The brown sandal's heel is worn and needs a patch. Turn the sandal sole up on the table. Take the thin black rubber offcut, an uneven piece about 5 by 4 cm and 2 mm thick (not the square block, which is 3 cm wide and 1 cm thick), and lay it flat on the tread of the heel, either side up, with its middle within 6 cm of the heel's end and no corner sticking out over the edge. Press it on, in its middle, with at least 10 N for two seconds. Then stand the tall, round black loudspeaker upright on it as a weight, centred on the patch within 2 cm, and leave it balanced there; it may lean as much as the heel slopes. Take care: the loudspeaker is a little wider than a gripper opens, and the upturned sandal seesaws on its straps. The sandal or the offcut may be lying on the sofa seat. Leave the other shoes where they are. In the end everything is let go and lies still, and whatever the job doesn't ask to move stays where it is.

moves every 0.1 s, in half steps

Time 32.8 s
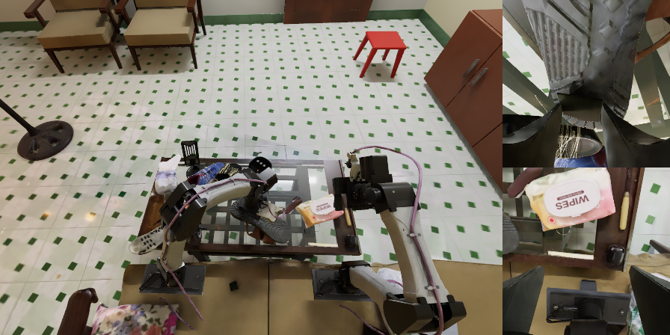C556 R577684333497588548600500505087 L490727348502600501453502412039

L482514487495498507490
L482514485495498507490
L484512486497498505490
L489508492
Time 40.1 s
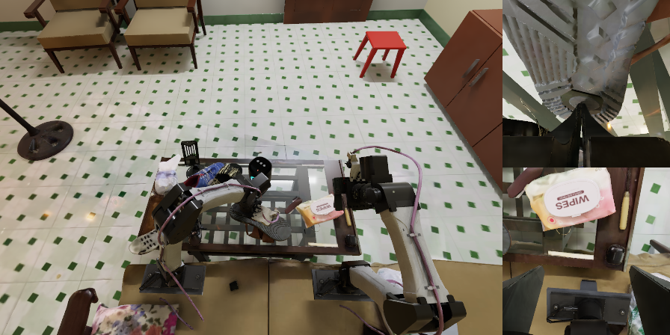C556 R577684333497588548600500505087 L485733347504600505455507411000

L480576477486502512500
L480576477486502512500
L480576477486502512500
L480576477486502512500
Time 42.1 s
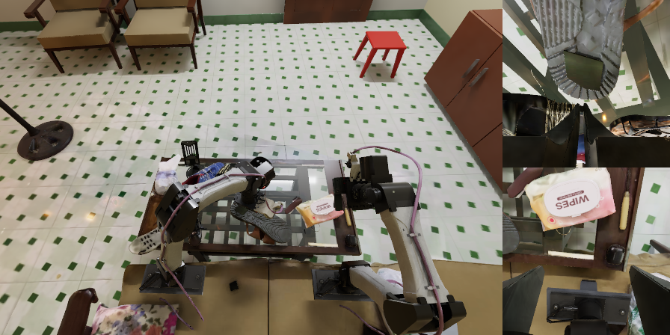C556 R577684333497588548600500505087 L486718349500600501455501410007

L521456521504468475511
L518468526502460473505
L518476526502454471513
L525476529503452469509
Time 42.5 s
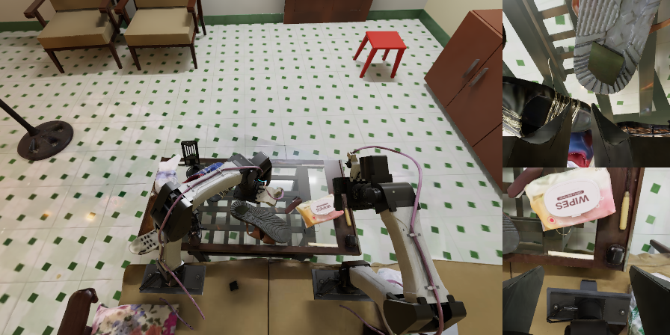C556 R577684333497588548600500505087 L488713354511599505473508404020

L524474527503452467512
L525472529503452467508
L524472527501452467513
L522474525501452467509
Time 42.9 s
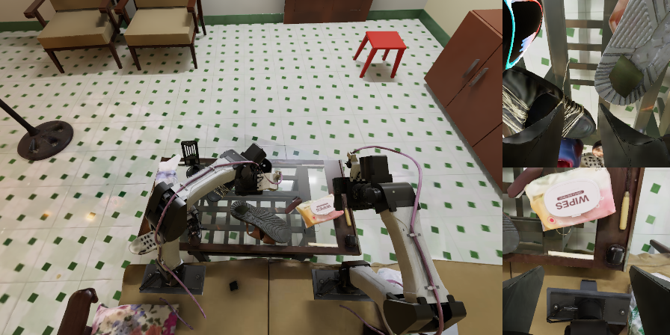C556 R577684333497588548600500505087 L491710360525596514498515401036

L522476527501452467513
L520476525499452468509
L517482522498452470513
L515488520496450470509
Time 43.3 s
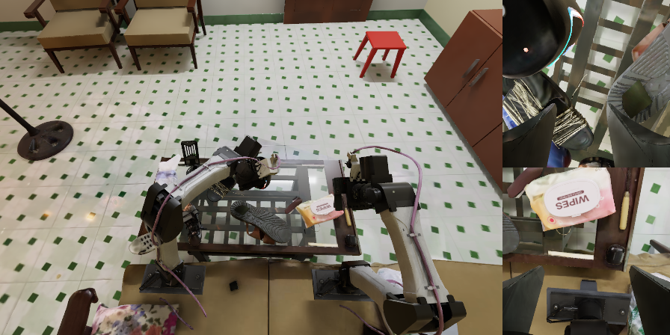C556 R577684333497588548600500505087 L495705367536590526524518405052

L515490518496450470513
L511494517496450470508
L509496517496452470513
L507496519494452473509
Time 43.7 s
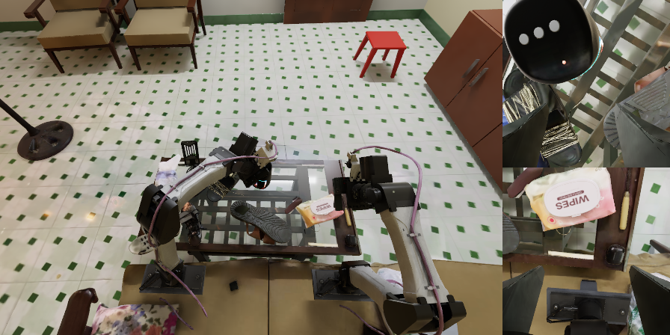C556 R577684333497588548600500505087 L498701373544582538548514413069

L499502508493464483505
L499504508494466485508
L500504510496466484508
L500502514498466484505
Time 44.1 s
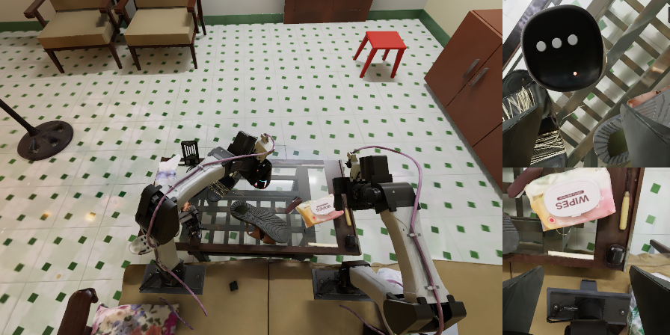C556 R577684333497588548600500505087 L500699376546577544561508421078

L495506507496474488500
L493508505497476490509
L495506507499476490509
L496506511499476490505
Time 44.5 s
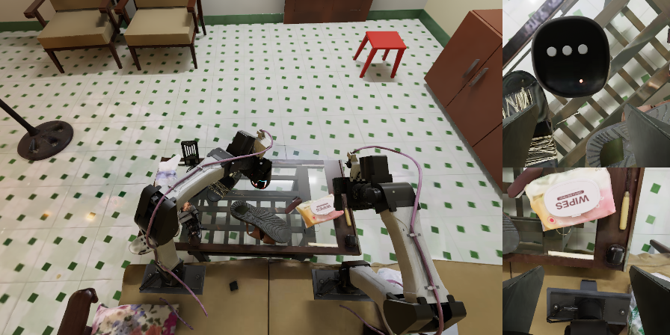C556 R577684333497588548600500505087 L501698378547574549569504428086

L496504511499476490500
L495506509499476492500
L492510503497482494500
L492512499498488498500
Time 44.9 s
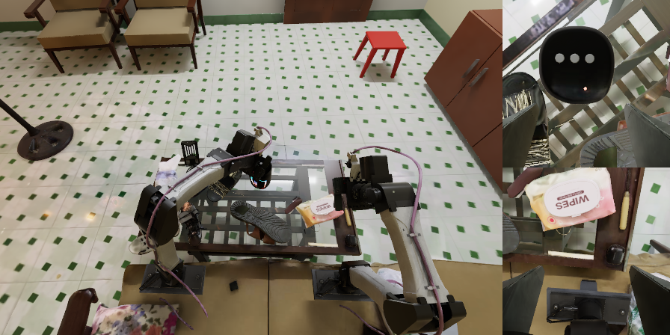C556 R577684333497588548600500505087 L501697380546571553575501434086

L491514497498492500500
L491512497498492500500
L493512497498494500500
L493512497498494500500
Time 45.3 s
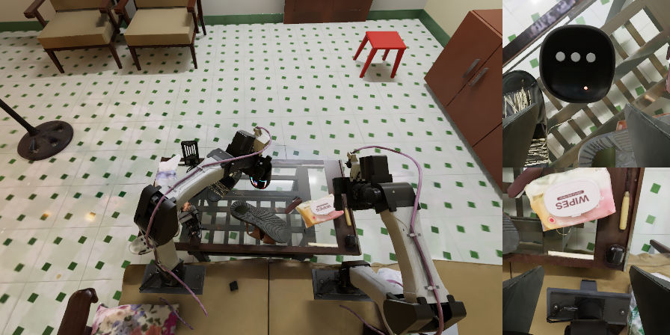C556 R577684333497588548600500505087 L501697380545571553576500435086

L495510497
L496506499
hold
hold
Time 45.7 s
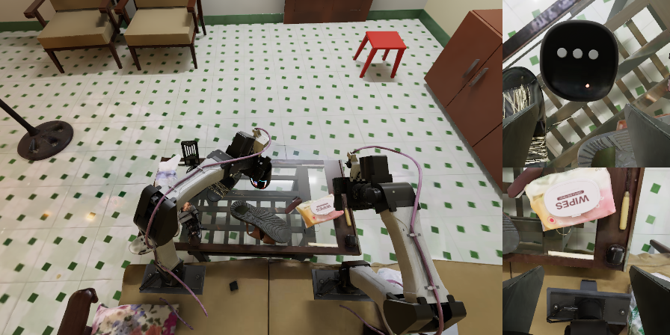C556 R577684333497588548600500505087 L500699380544572554577500437086

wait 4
L497530494
L493558491
L488572486
L488580488495502505500
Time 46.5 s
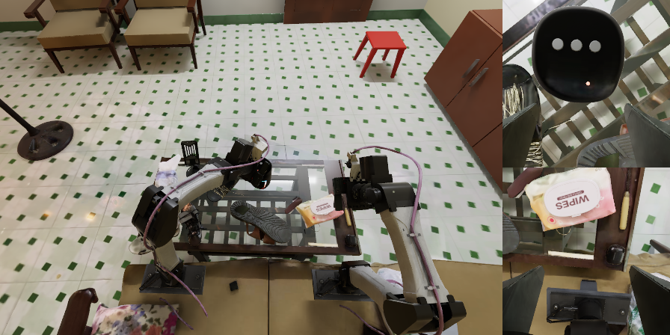C556 R577684333497588548600500505087 L499707378545571555577500437086

L491578495
L494564499
L498568500495502505500
L505570505495502505500
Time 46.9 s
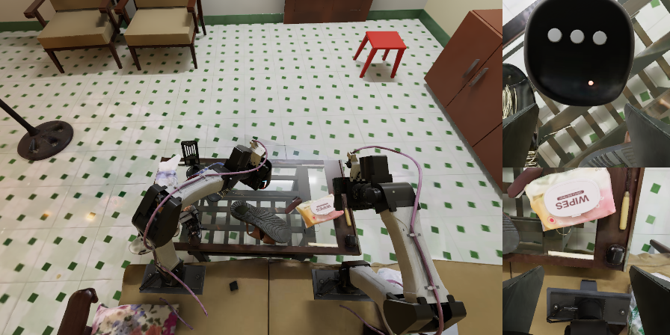C556 R577684333497588548600500505087 L499712379546569557578500437086

L505578505493502505500
L500572500491502507500
L500564500491502507500
L503554504493502505500
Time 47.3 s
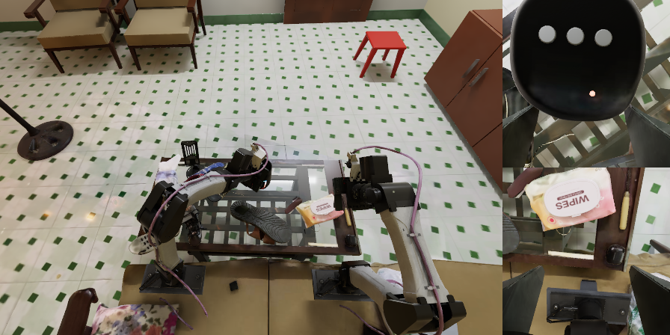C556 R577684333497588548600500505087 L500718380546569557578500437086

L505556503493502505500
L502556502491502507500
L502556500491502507500
L502554502493502505500
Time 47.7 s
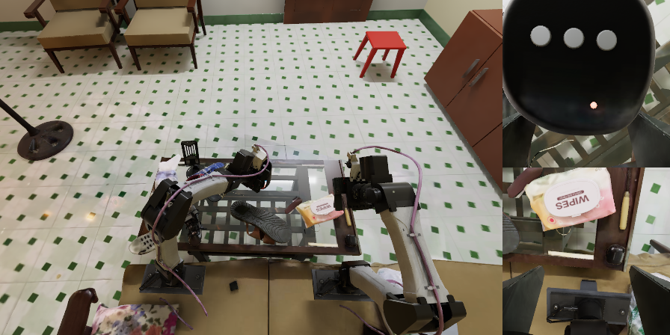C556 R577684333497588548600500505087 L500721381545569556578500437086

L505550503495502505500
L502548500493502505500
L497546496491502507500
L497540496493502507500
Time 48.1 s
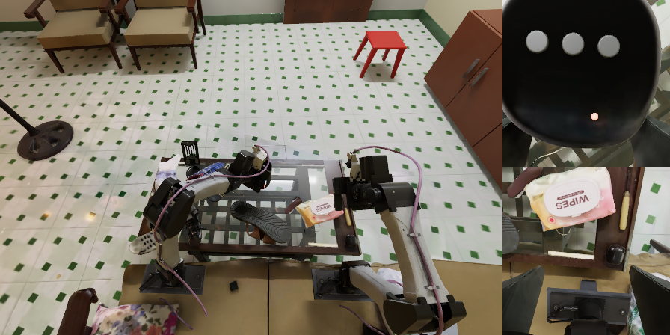C556 R577684333497588548600500505087 L501723382545569556578500437086

L499536496493502505500
L497538496493502505500
L497538496493502505500
L499530496495502505500
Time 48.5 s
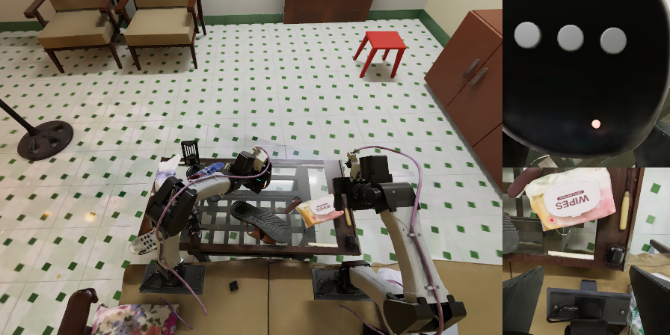C556 R577684333497588548600500505087 L501726381544571555578500437086

L500514498
hold
hold
hold
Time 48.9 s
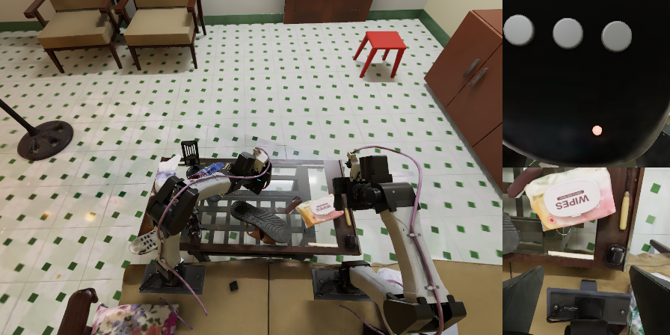C556 R577684333497588548600500505087 L501727381544572554577501437086

L505502505
L508502511
L511500517
L515490522
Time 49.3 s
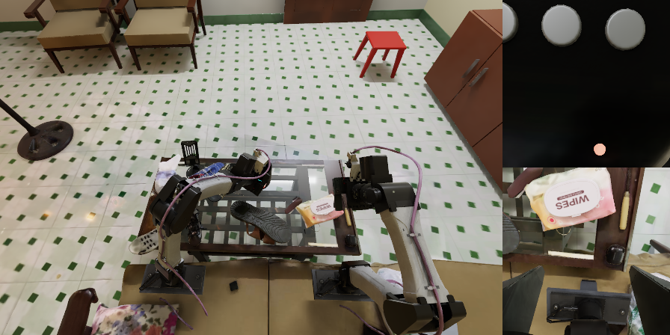C556 R577684333497588548600500505087 L500730381543573553577501437086

L520478527
L520476527
L518480526
L518482524
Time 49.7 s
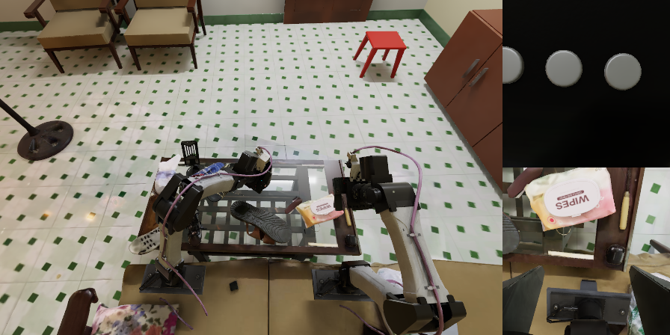C556 R577684333497588548600500505087 L502730384543573553577501436086

L515484520
L513484516
L510486513
L508486511
L508486511
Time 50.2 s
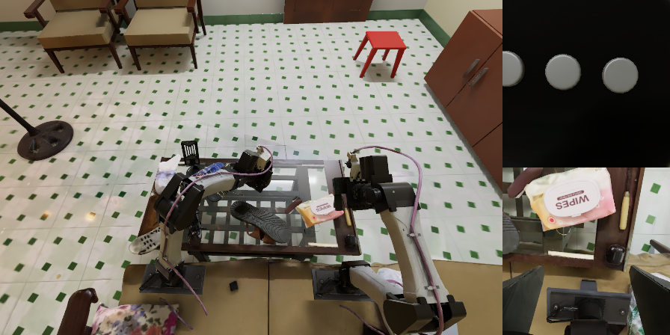C556 R577684333497588548600500505087 L503729385543573553577501436086

L508486511
L507488509
L505490507
L503494504
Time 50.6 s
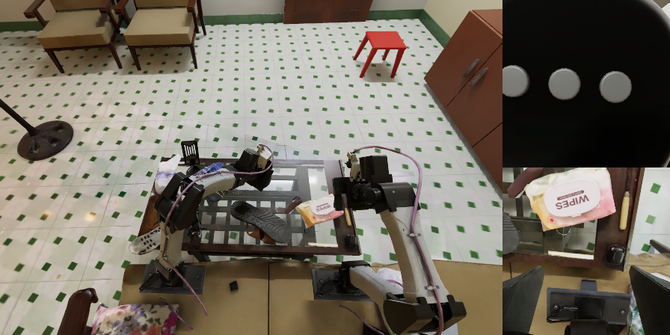C556 R577684333497588548600500505087 L504728386544572554577501436087

L502496502
hold
hold
L500498500500502500484
L500498500500502500484
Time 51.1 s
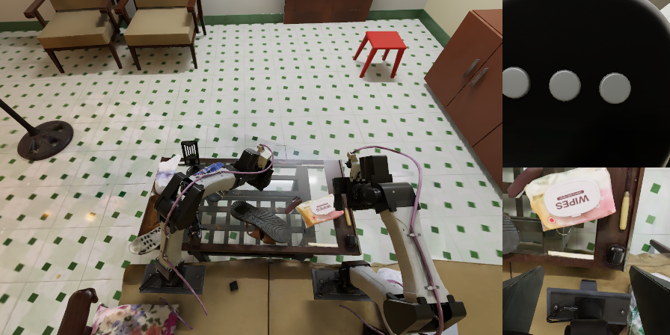C556 R577684333497588548600500505087 L504728386544572554577501436086

L500498500500502500485
L500498502500500500485
L500498502500500500485
hold
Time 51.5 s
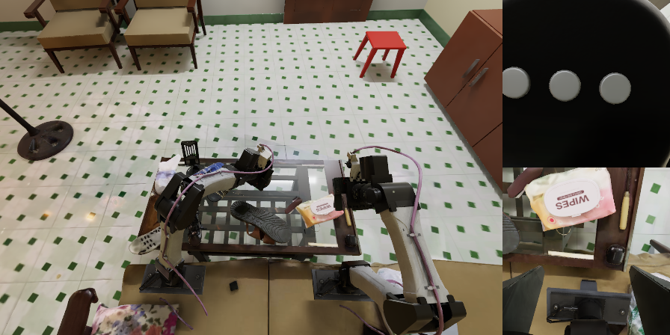C556 R577684333497588548600500505087 L504728386544572554577501436086

hold
L500488500
L500480500
L497450496
L497422494
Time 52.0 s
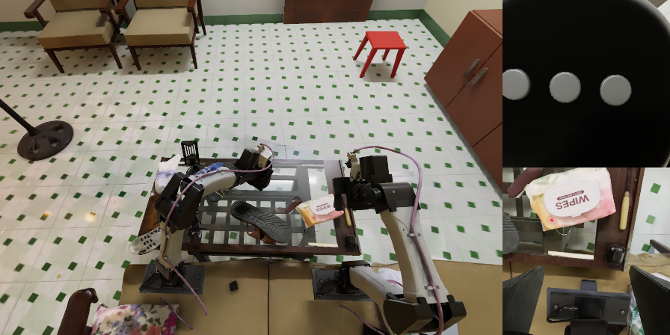C556 R577684333497588548600500505087 L503728385542575551577501436086

L494398487505500493490
L493374483508500489490
L492368471512500484490
L490366461515500480490
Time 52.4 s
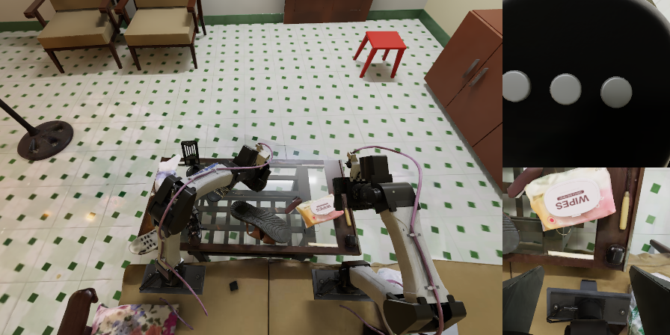C556 R577684333497588548600500505087 L499720379539579548577500436086

L495386466515500480490
L482426444508500483490
L475460427502498486490
L471474415498498486490
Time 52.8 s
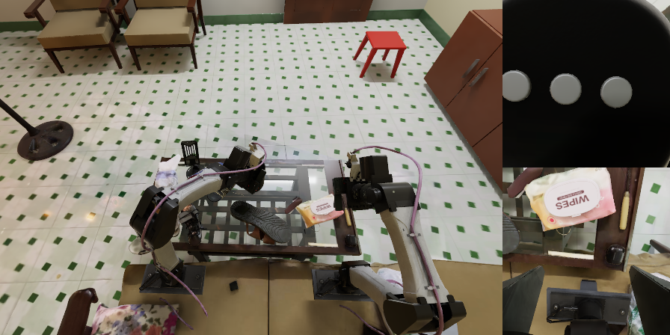C556 R577684333497588548600500505087 L495713373542576549577499436086

L474462419502498484490
L478454418503500481490
L479454416503500481490
L480466420502500484490
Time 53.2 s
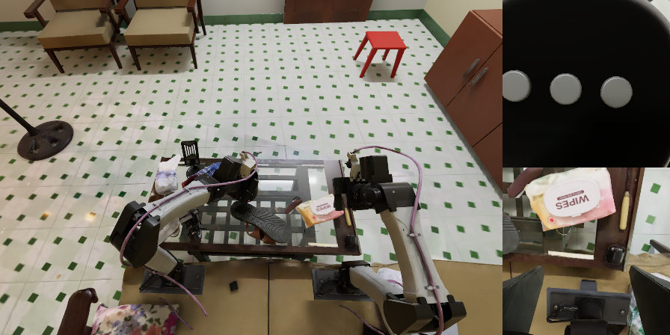C556 R577684333497588548600500505087 L488711360543576548578495437086

L481478426500500486490
L484488434500500488490
L490488445500500488490
L495492456502500488490
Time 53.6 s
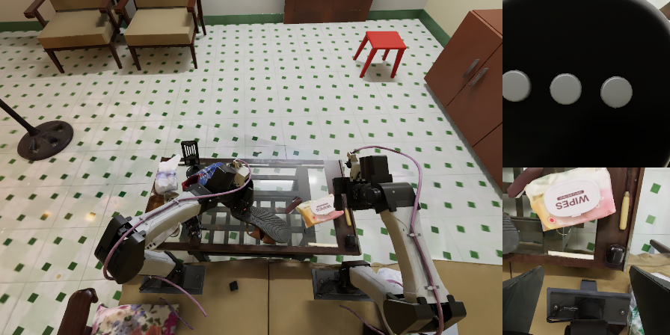C556 R577684333497588548600500505087 L484712351544576547578493438086

L497494466502500488490
L500498470502500490490
L502494475504500489490
L505490477504502487490
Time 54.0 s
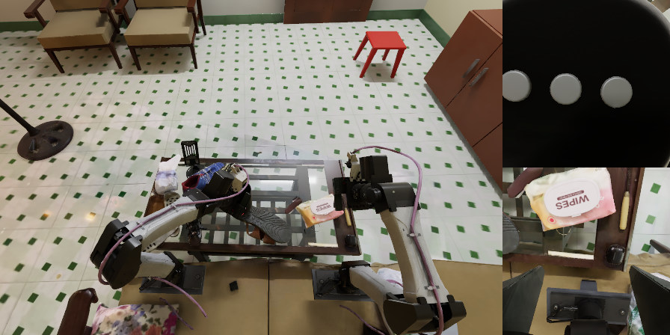C556 R577684333497588548600500505087 L482715348544577546578492438086

L505490479506500487490
L505490479506500489490
L505490479504500489490
L506488485504500489490
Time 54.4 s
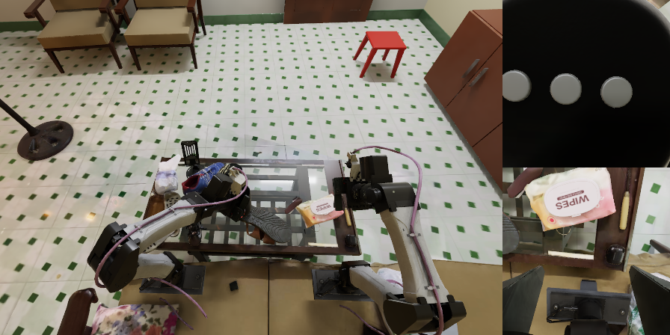C556 R577684333497588548600500505087 L481716346545577546578492438086

L506486489504500489490
L509484491504500489490
L509484491504500489490
L509484491504500489490
L509484491504500489490
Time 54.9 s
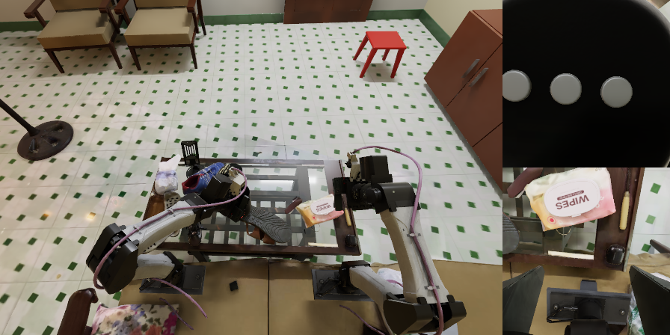C556 R577684333497588548600500505087 L481716345546576547578491438086

L509486493505500491490
L507490495
L502496498
hold
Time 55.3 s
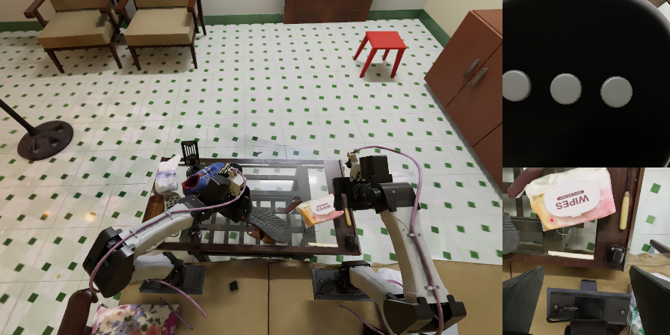C556 R577684333497588548600500505087 L482714344548573548578490438086

hold
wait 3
L500506500
L500512500
L498516500
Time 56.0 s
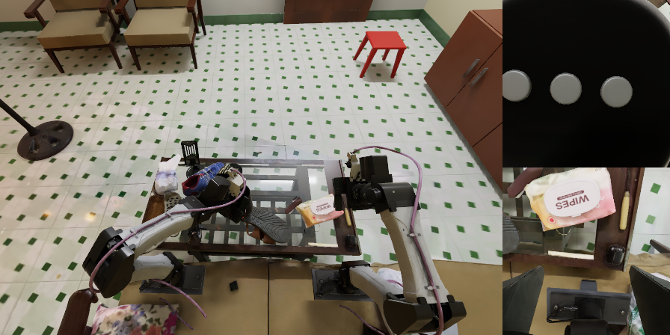C556 R577684333497588548600500505087 L482715345549573548577489438086

L498518500
L498520500
L498520500
L494522499
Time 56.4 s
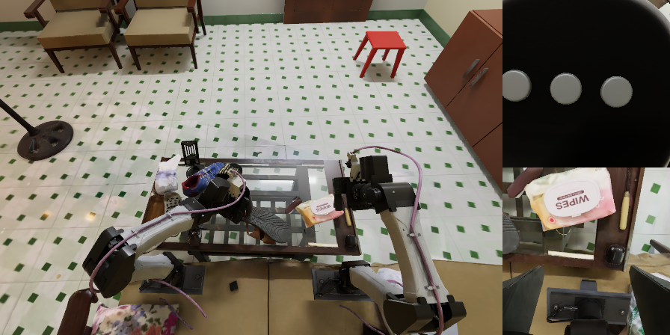C556 R577684333497588548600500505087 L482716345549572549577489438086

L492526499
L492526499497500505490
L491528497495502505490
L492528499495502505490
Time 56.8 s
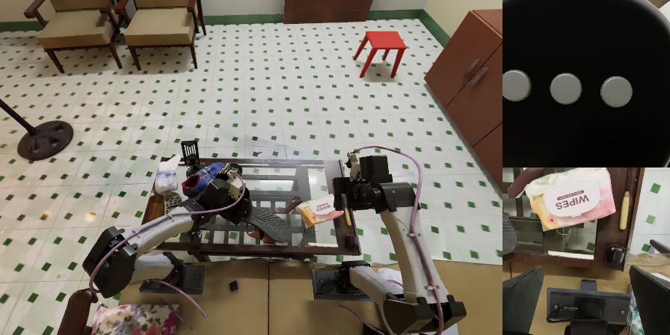C556 R577684333497588548600500505087 L482718344550571549577489437086

L492528499495502505490
L490530500495502505490
L490534500495502507490
L492536499495502507490
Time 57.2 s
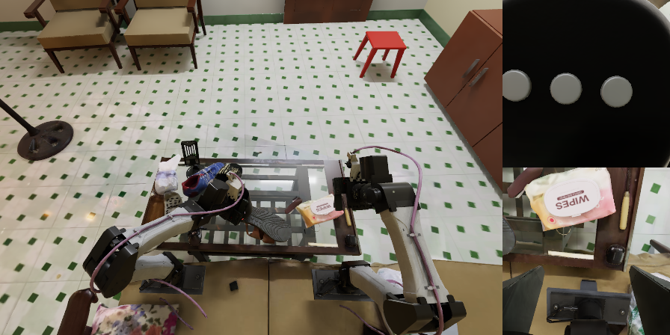C556 R577684333497588548600500505087 L482719344550571549577489437086

L492538499495502507490
L492536499495502507490
L492536499495500507490
L491532497495500507490
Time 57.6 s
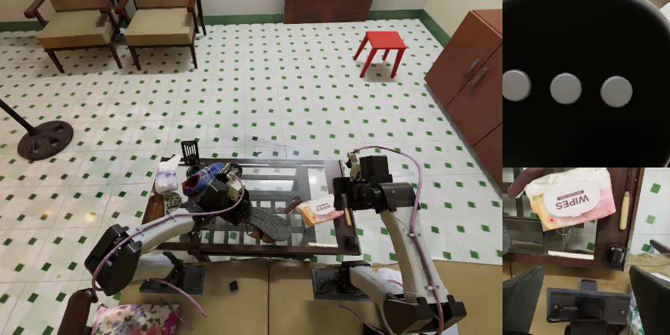C556 R577684333497588548600500505087 L482721345551571550577489437086

L491530497493500507490
L491528495493500507490
L491528497493500507490
L491528495493500507490
L491528495493500507490
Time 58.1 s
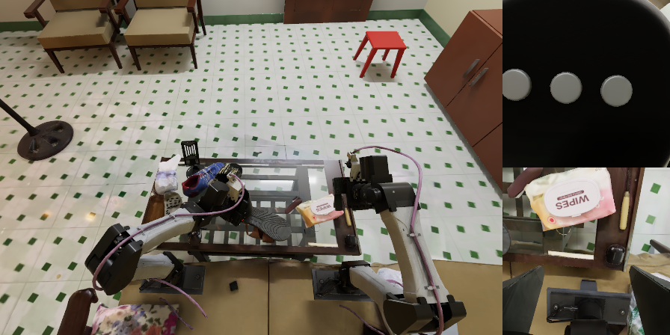C556 R577684333497588548600500505087 L482722345551571550577489437086

L500500500500500500490
hold
hold
hold
L500502500500500500514
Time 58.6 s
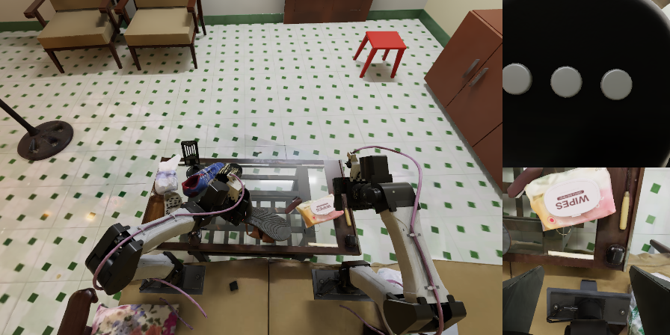C556 R577684333497588548600500505087 L482722345551570550577489437086

hold
hold
L497504496
L497504496
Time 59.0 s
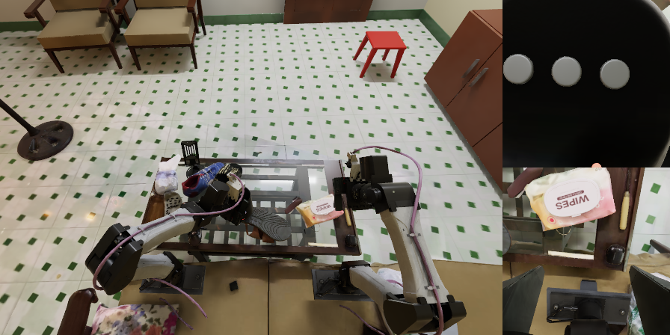C556 R577684333497588548600500505087 L482721345551570550577489437087

L497504496
L497504496
L490504489
L485502482
L475496471
L471490466
L468478460
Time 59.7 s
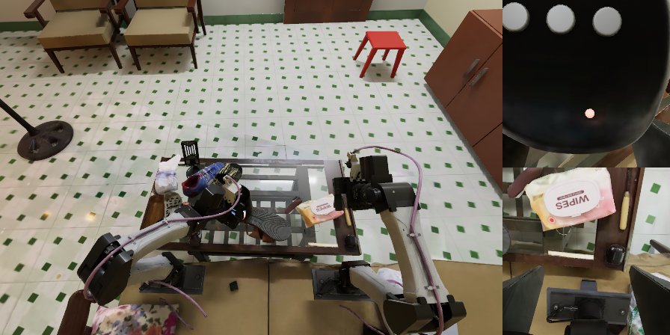C556 R577684333497588548600500505087 L478720341551570550577489437087

L465466457
L473442466
L481420479
L495390495
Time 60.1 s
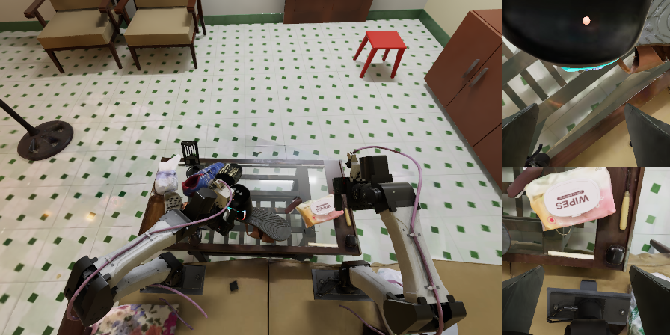C556 R577684333497588548600500505087 L472713333548574547577489438087

L507360509509500493500
L507352509511500492500
L505356505509500493500
L505400507507498493500
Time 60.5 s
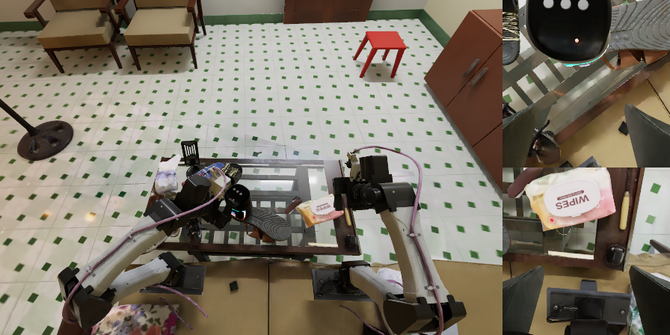C556 R577684333497588548600500505087 L471692333550572548577489437087

L508442511507498495500
L505480505
L503488506
L505486507
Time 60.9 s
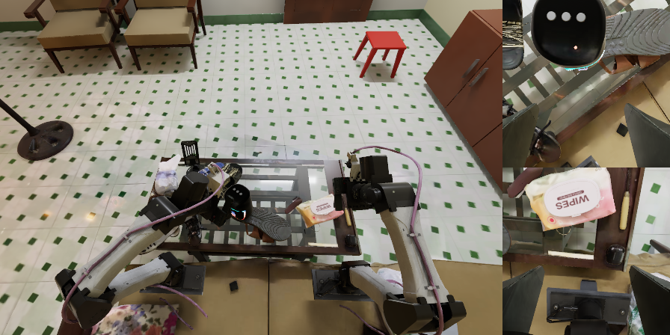C556 R577684333497588548600500505087 L472689333550571549577489437087

L505486507
L503488506
L503492504
L500496502
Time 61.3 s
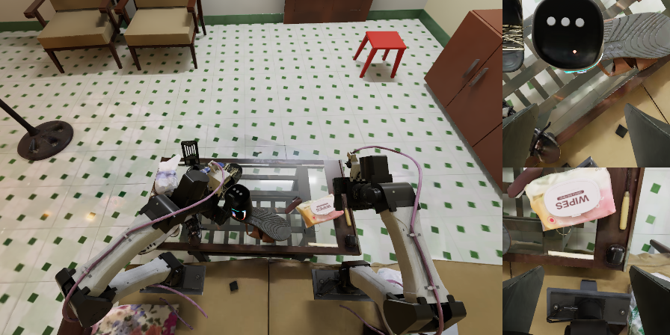C556 R577684333497588548600500505087 L472687333551570550577489437087

hold
hold
hold
hold
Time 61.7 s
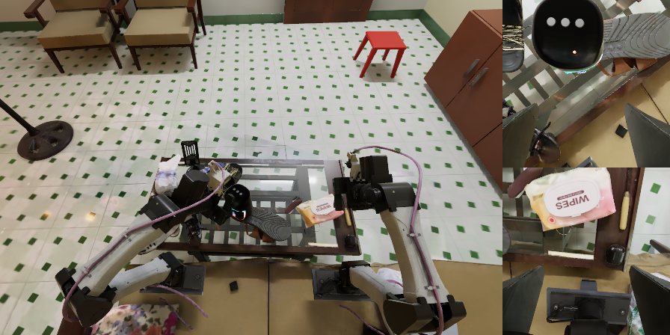C556 R577684333497588548600500505087 L472687334551570550577489437087

hold
hold
hold
hold
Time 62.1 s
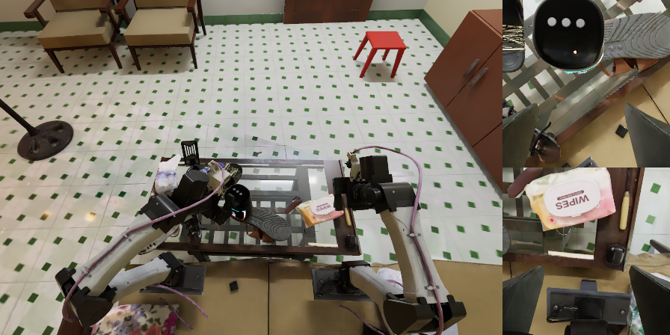C556 R577684333497588548600500505087 L472687334551570550577489437087

hold
hold
hold
hold
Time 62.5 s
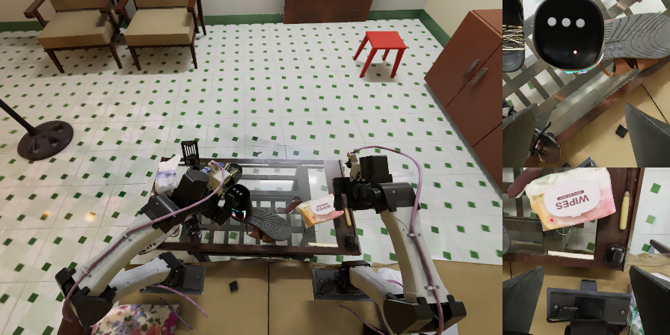C556 R577684333497588548600500505087 L472687334551570550577489437087

done
